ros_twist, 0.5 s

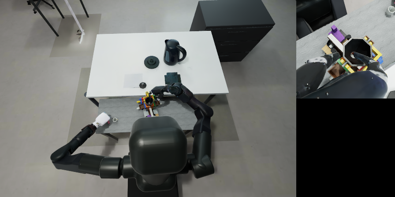R 441 -7 143, -45 31 -84, 51 86 4, 27, tips 0 100 166, -3 149 181, -10 98 117, -31 99 119, -48 100 120. L 347 384 -45, 29 16 -94, 61 -79 6, 13, tips -7 115 157, -7 156 166, 8 110 110, 33 113 109, 41 114 111. Camera 40 24 1092, 40 1 -92, -2 -100 -2

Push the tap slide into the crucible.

right_twist: {linear: {x: 0.000, y: 0.000, z: 0.000}, angular: {x: 0.00, y: 0.00, z: 0.00}}
right_gripper: {position: 0.033}
right_thumb: {thumb_x: 0.000, thumb_y: 0.000, thumb_z: 0.000}
right_index: {index_x: 0.000, index_y: 0.000, index_z: 0.000}
right_middle: {middle_x: 0.000, middle_y: 0.000, middle_z: 0.000}
right_ring: {ring_x: 0.000, ring_y: 0.000, ring_z: 0.000}
right_little: {little_x: 0.000, little_y: 0.000, little_z: 0.000}
left_twist: {linear: {x: -0.001, y: -0.001, z: 0.009}, angular: {x: 0.00, y: 0.00, z: 0.00}}
left_gripper: {position: 0.000}
left_thumb: {thumb_x: 0.000, thumb_y: 0.000, thumb_z: 0.000}
left_index: {index_x: 0.000, index_y: 0.000, index_z: 0.000}
left_middle: {middle_x: 0.000, middle_y: 0.000, middle_z: 0.000}
left_ring: {ring_x: 0.000, ring_y: 0.000, ring_z: 0.000}
left_little: {little_x: 0.000, little_y: 0.000, little_z: 0.000}
